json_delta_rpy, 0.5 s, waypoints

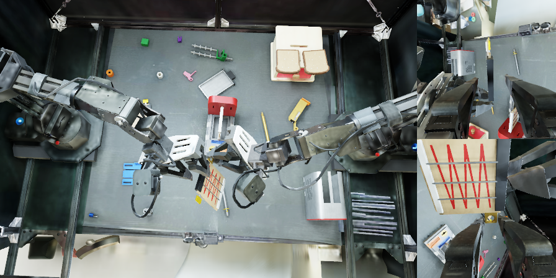R -124 -1 299, -5 81 -58, 43 54 72, 18. L -171 32 335, -42 -54 -73, -5 81 -58, 38. Camera -277 1 1035, 26 2 -97, 4 -100 -1

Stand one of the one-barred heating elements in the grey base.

{"right": {"grip": 0.00}, "left": {"position": {"x": -4.1, "y": -6.4, "z": -6.0}, "rotation": {"roll": -0.2, "pitch": 0.0, "yaw": 0.1}, "grip": 0.64}}
